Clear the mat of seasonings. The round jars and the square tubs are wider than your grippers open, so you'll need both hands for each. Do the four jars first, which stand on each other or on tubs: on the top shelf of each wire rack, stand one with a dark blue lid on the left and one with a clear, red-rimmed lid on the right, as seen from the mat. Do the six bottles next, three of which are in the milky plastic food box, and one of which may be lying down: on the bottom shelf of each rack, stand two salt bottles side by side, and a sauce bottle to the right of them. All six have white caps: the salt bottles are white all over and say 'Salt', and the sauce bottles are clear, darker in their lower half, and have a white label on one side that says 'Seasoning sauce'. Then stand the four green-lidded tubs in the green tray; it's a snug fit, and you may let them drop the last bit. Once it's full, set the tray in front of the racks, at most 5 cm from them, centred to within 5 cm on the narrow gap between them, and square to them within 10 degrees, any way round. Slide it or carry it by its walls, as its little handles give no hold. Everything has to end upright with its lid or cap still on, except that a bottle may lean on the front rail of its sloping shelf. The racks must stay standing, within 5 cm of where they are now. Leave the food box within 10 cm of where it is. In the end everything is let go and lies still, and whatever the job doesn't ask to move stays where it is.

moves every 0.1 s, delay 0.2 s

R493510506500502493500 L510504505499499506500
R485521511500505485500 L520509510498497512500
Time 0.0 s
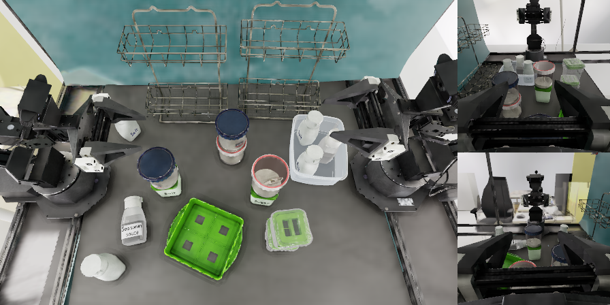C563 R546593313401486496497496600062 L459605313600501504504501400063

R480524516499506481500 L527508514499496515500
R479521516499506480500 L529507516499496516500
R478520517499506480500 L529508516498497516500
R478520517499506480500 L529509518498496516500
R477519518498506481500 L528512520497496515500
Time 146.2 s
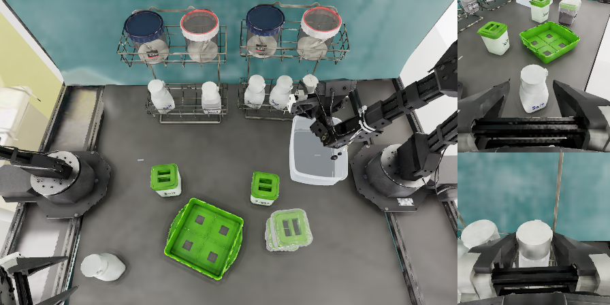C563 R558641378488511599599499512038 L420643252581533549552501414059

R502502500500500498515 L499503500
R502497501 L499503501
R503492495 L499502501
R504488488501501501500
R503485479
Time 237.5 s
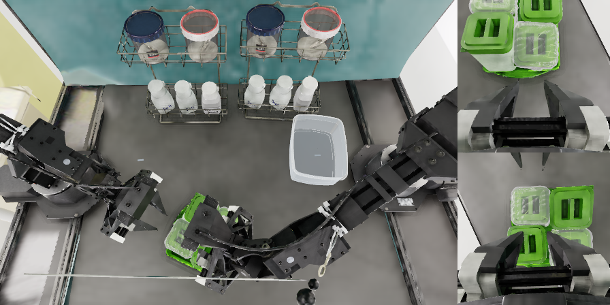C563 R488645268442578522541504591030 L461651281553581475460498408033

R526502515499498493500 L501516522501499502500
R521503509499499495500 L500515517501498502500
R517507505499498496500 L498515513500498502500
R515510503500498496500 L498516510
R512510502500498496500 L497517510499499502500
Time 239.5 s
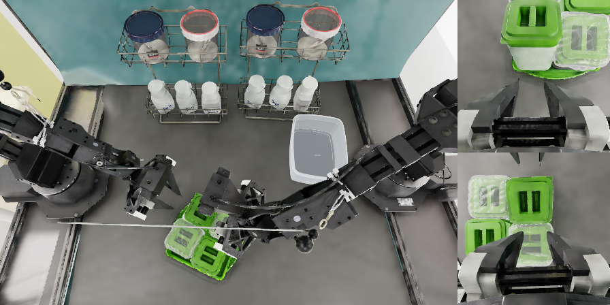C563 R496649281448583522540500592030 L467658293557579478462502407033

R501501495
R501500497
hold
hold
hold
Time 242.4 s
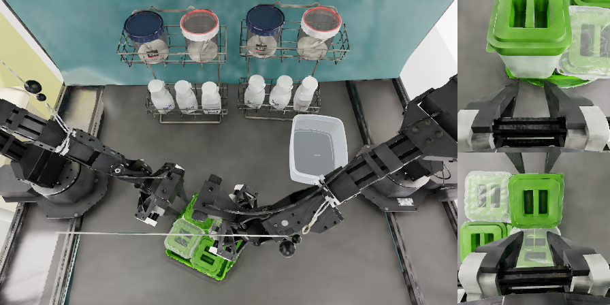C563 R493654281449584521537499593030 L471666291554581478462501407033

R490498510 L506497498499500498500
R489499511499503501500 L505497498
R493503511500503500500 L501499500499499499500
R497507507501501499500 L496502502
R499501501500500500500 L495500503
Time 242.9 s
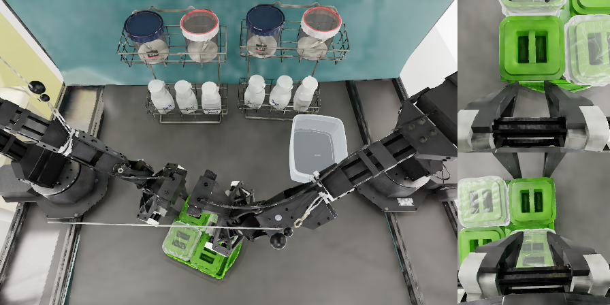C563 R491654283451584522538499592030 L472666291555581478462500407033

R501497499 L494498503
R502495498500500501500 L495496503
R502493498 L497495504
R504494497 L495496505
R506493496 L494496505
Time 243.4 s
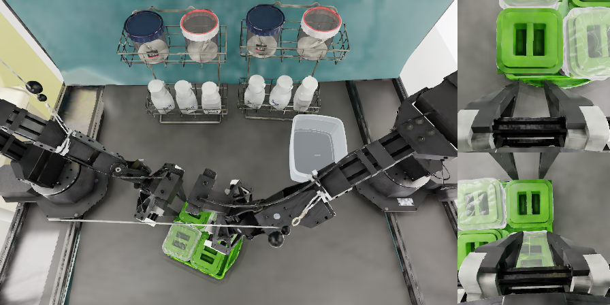C563 R491654283451584522538498592030 L470666291554581478462500408033

R507493496 L493495505
R505493497 L494496504
R503494498 L496497503
R501494499 L499497503
R500494500 L500497502
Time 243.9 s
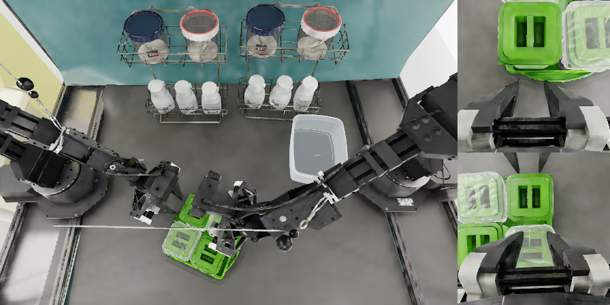C563 R493654282451584522538498593030 L468665292555581478462500408033

R500494500 L500498502
R500496501 L501497502
R500497499 L500498502
R500499499
hold
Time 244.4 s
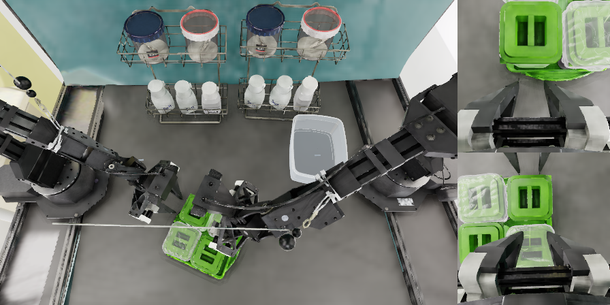C563 R493653282450584522538499592030 L468665293555581478462500407033

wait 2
R502494498 L499488501
R504488497499500500500 L499476502
R504483494498501500500 L495473497499498501500
R502480491499501501500 L492475492497497503500
R500487487499503500500 L490479487496495505500
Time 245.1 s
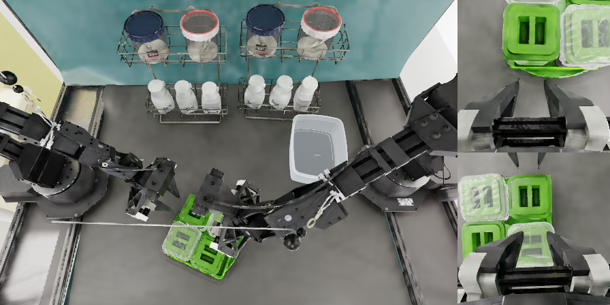C563 R495650282450584522539499592030 L466660293554581478466497406033

R500495483500505499500 L488480482496493506500
R502499476500507498500 L489481480497492506500
R502502471500509498500 L490481480498493506500
R503504466499510498500 L492481479499493505500
R503506463499510498500 L494481478500492504500
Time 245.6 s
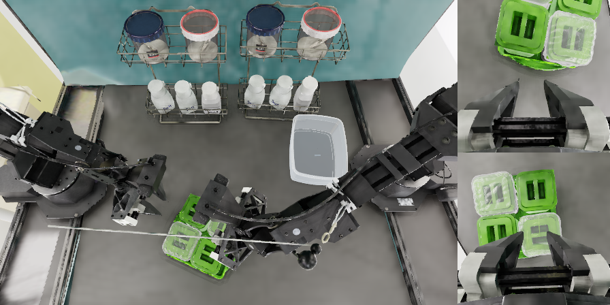C563 R497646274453585526547499588030 L459653287547586479483486403033

R503511462500510498500 L498484474502491503500
R502512463500510499500 L501488472504491503500
R503516464501509499500 L502495473506490503500
R503518466501510500500 L502501474507490502500
R503519469501510500505 L502505475508489500500
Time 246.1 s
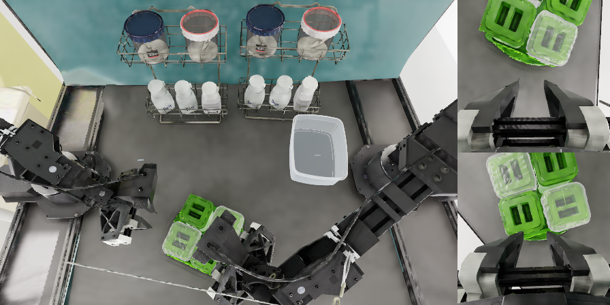C563 R499649258459585532561500580030 L456649278543590490504487401033

R502518472501510500505 L501507476509488498500
R500517477501509500500 L500509476510488495500
R500517481501508500500 L500511477510488493500
R499517487500506500500 L499511476509490489500
R498517492500504500500 L499512477509491487500
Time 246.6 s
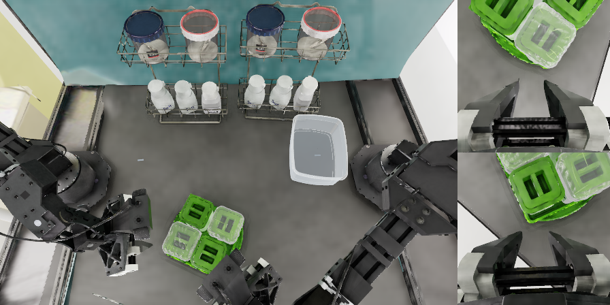C563 R500654247463585538571500571034 L456653270543590509526497403033

R497512497 L500506483506496490500
R497512501 L503507488504499493500
R497511502 L506510493503499494500
R497513504 L505511493503499495500
R498514505502501499500 L503509492502501496500
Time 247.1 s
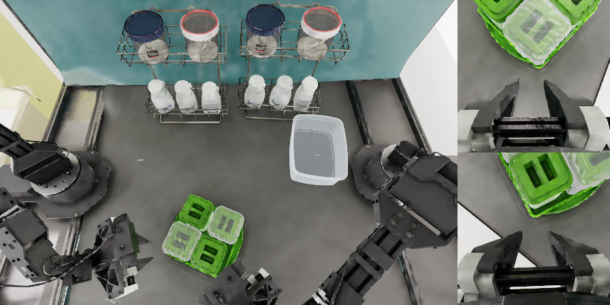C563 R500659244464585539574500568034 L455658264552582523538502408033

R498514506 L503507493501502497500
R498512506 L504506495
R497510507 L504507497
R497511507 L504507497
R497511507501501500500 L504507499
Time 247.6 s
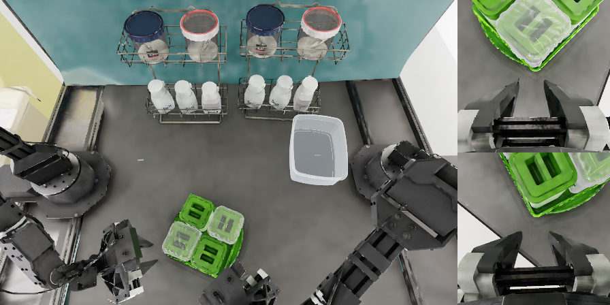C563 R500662244464585539573500568034 L456663263555580525539501408033

R498510506 L503505499
R498508506 L503502500
R499506506 L502501501
R499507506
R498506506 L502500501
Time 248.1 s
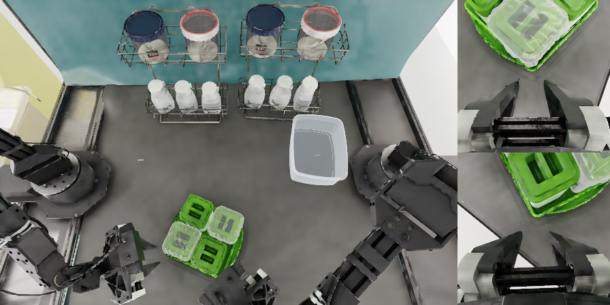C563 R500663244463585539573501568034 L457665262555580524539501408033

R499505505
R498503505
R499502503
hold
hold
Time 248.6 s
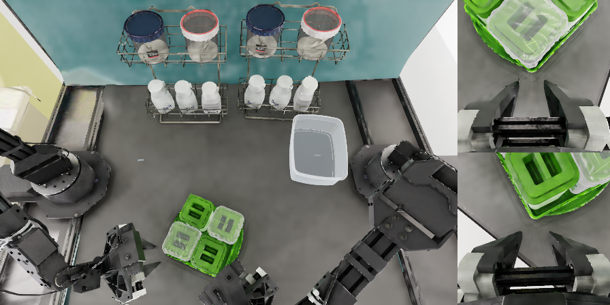C563 R499665245464584540574500567034 L457665262556579524538502408033

hold
R500512505501500499500 L500511503501499500500
R499524510502500498500 L500522507502499501500
R498527512 L502524508
R497523511 L504522506
R495509511499499500500 L509513502
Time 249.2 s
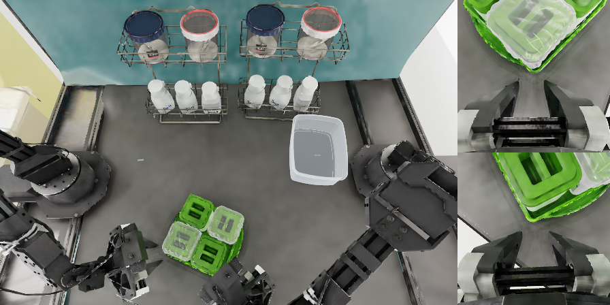C563 R499669247465584541574498567034 L458669264555579526539503408033

R492498511498499502500 L514507501499500499500
R493493510 L513503501
R494491508 L512500500
R494489509499500501500 L508496499
R493488511500501501500 L507493498498499499500
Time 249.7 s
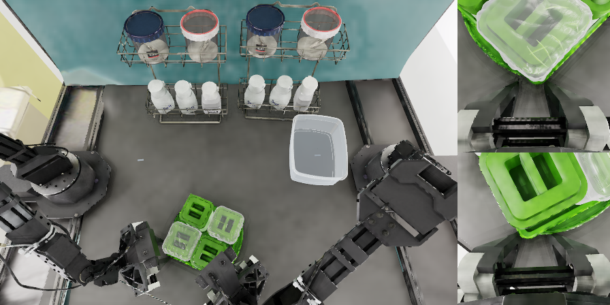C563 R497675252465584541574498568034 L462674266555579527540504408033

R492487515500502501500 L506491499
R492488518500503501500 L506490499497498499500
R495488523500501501500 L504492505498498499500
R499490525500498501500 L503495512499497499500
R502491534500495501500 L505496519500496499500
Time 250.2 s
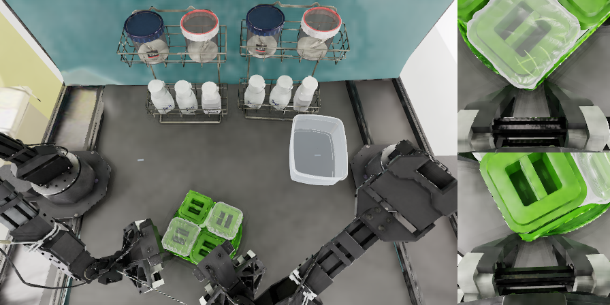C563 R496674256466584541574497567034 L463674267554579528542503409033

R505492540500493501500 L506496524500494499500
R507494544500492501500 L507496528500492499500
R508494545500492501500 L507497530499491499500
R506494530500494501500 L504498520499494500500
R506495529500493500500 L504498522500494500500
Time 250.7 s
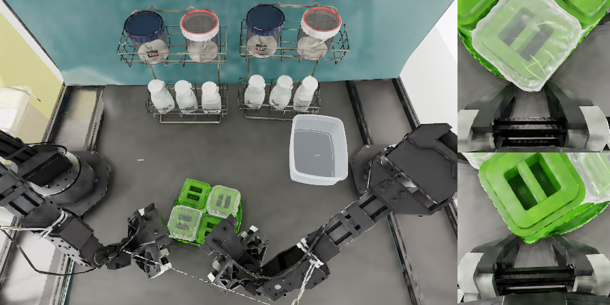C563 R499674269462584538568497573034 L465673276552579532549503413033

R509496532499491500500 L505498525500493500500
R507496526499494500500 L504497520499494499500
R507497530499494500500 L505498524500493499500
R510497533500491500500 L506498526499492500500
R508497526500493500500 L504498522500494500500
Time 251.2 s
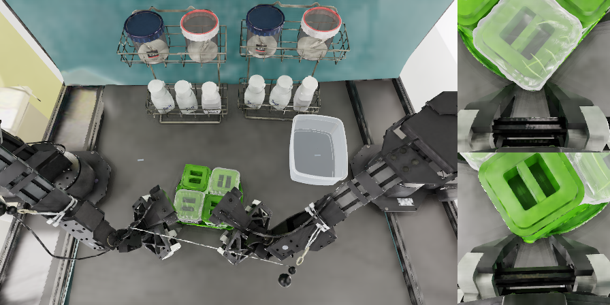C563 R502674282459585534560498580034 L467673286549579538558503418033

R509498529500494500500 L506497525500493500500
R511499532500493500500 L508498527500494500500
R508497524499495501500 L506498521500495500500
R509498527499495500500 L509497523499496499500
R512499529500494500500 L512497525500496499500
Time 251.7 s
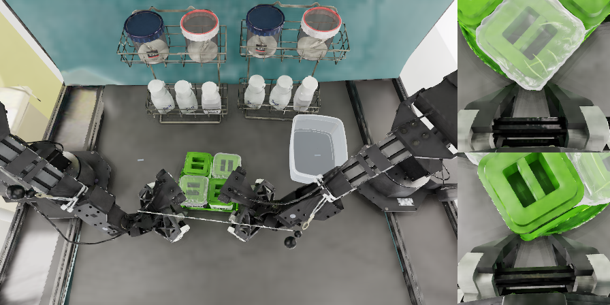C563 R506674296455585529551498586034 L470673298544579543567503426033

R514499533500494500500 L516498532500496499500
R517500535500495500500 L517500535500496500500
R517499532499496500500 L519499531
R517500529499497499500 L519498529500498499500
R511501517 L515497518
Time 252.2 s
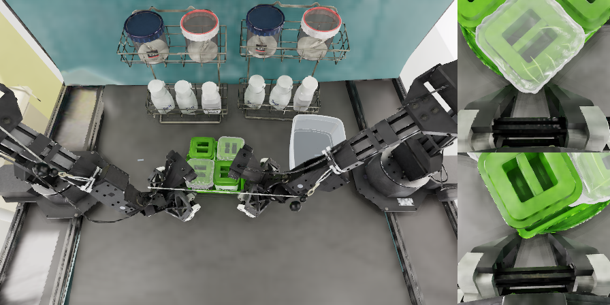C563 R512673310453585525544498590034 L476673310542579545570503429033

R511501514 L514497516
R513502513 L514497514
R511501511 L513497514500501499500
R510502511 L512497512500502499500
R510502509 L511498510
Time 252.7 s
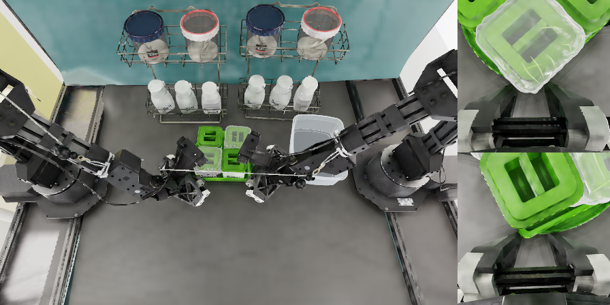C563 R516673317453585524543498590034 L480673318542579545571502430033

R510502508 L511498509
R508501506 L510498507
R508502506499502499500 L509497507500501500500
R508502505 L508497507499502500500
R509503506 L508498507
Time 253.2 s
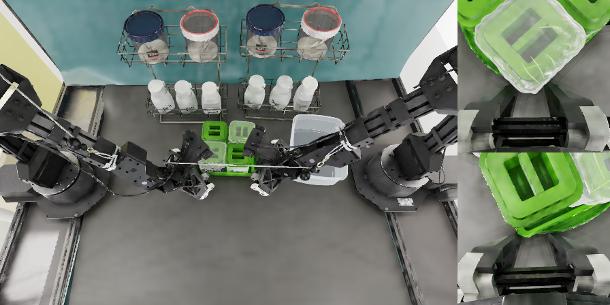C563 R519674321453585524543498590034 L483673321542579545570503429033

R509503506 L509498507
R506502504 L507498504
R504502501 L506497502
R503502500 L504497501
R503502499 L505497500
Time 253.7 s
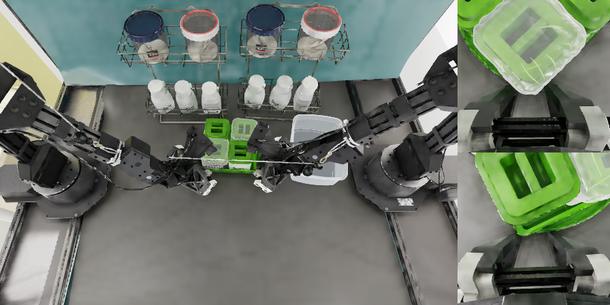C563 R521674323453585524544498590034 L484674324542579543569503428033

R503502499 L504497500
R503502500 L505497500
R502501499 L504497500
L503498500
L502498499
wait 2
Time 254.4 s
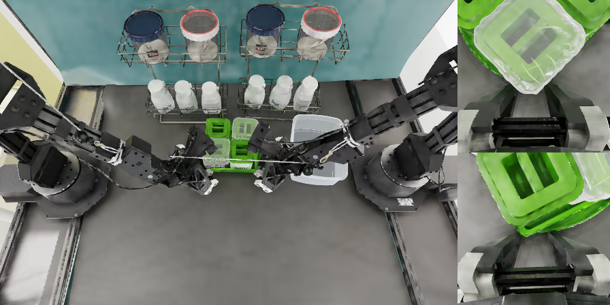C563 R522674323454585524544499590034 L485673324543579543569502428033

hold
R500500502501501500500 L500499502
R500500504 L499499503
R500500507 L498499506
R501501509 L497499508
R501501509 L496500509
R501501506 L496499506
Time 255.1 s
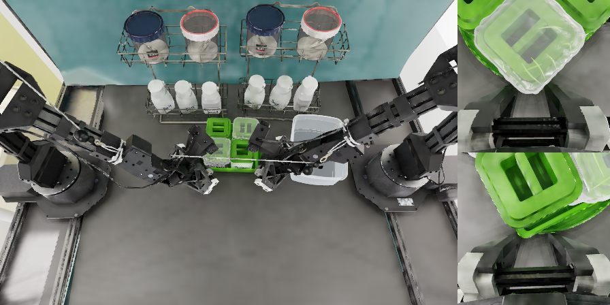C563 R522674324454585525545498589034 L486673325543579543569502427033

R500500503 L495500503
L495500502
L495501501
L495500501
L495501501
L496501501
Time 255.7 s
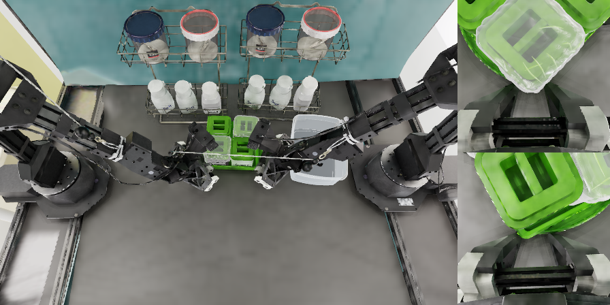C563 R522674326454585525545498589034 L485673326544579543569501427033

L498502501
hold
hold
R500498492499500500507 L494499494500500500509
R499496484499500500507 L488496488500500500509
R497489481500500501509 L486491486500501501510
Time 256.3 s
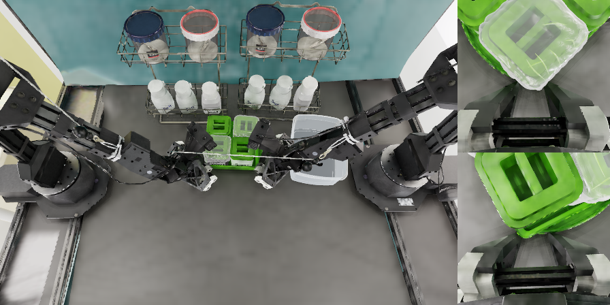C563 R522674326454585525546498589037 L484673327543579543569502428036

R495482478500499501506 L489487482499502500505
R495471481500499502507 L493477484499502499506
R495464481499499502505 L496469484
R504463482499500501506 L493464483499501499507
R513464481 L490460481499500499505
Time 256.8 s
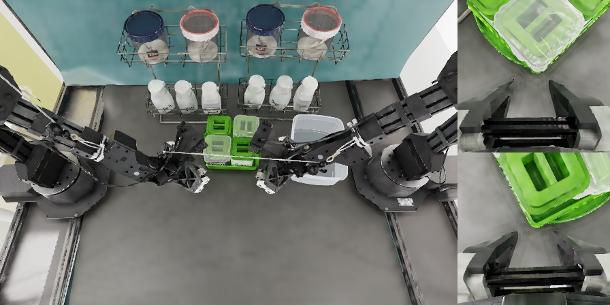C563 R523668320455586526545497589047 L479667323543579544569502428048

R518459480498500502506 L487456478499501499508
R521455480499499502505 L485453475499501499506
R517452483499500502510 L483454475499501499508
R511451486499500501508 L484456476498501499505
R502465490 L492471483
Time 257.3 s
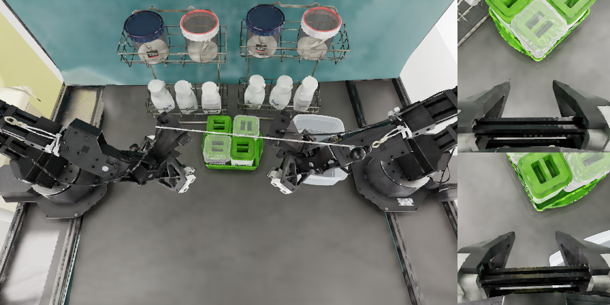C563 R530650315454585525546499589057 L472649317542579544570503429059

R497482492 L499486489
R496493493 L504495492
R495496493 L505497493
R494495493 L505497493
R494496493 L504499494
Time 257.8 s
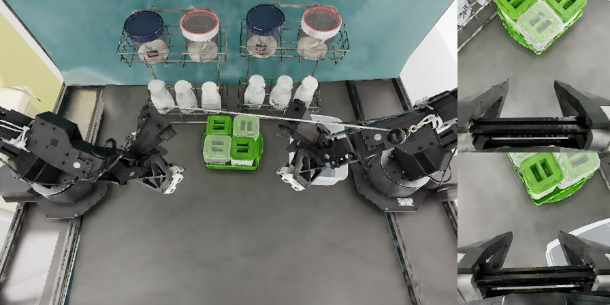C563 R533641313454585525547499588062 L469640314542579544571501429063

R496497495 L503500496
R497500497 L502501498
R498501499
hold
hold
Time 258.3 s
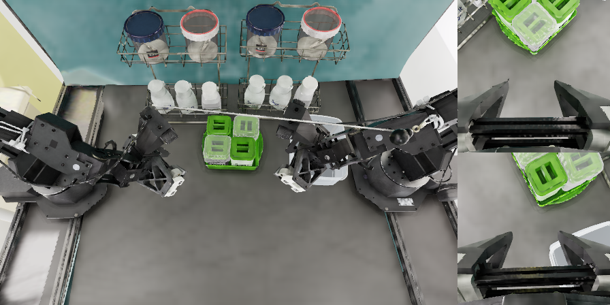C563 R532640312453585524546500589062 L470640312543579543569501428063

hold
hold
hold
hold
hold
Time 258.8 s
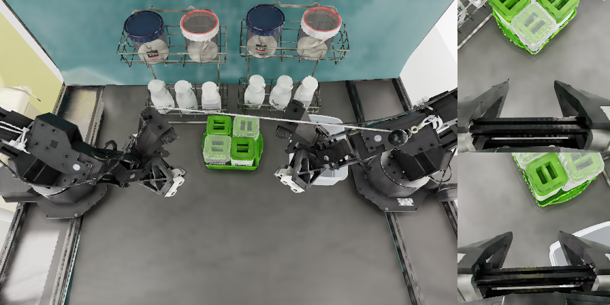C563 R532640312453585524546500589062 L470640312543579543569501428063

hold
hold
hold
hold
hold
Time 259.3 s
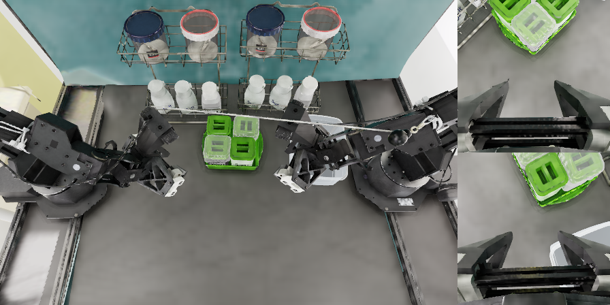C563 R532640312453585524546500589062 L470640312544579543569501428063

hold
hold
hold
hold
hold
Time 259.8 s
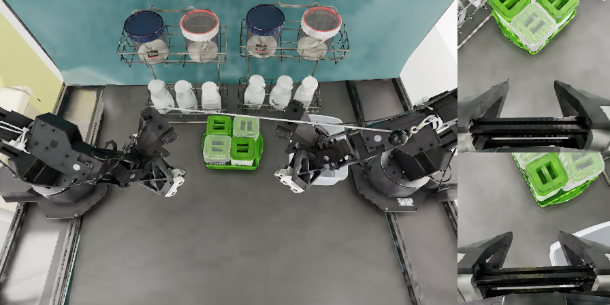C563 R532640312453585524546500589062 L470640312544579543569501428063

done
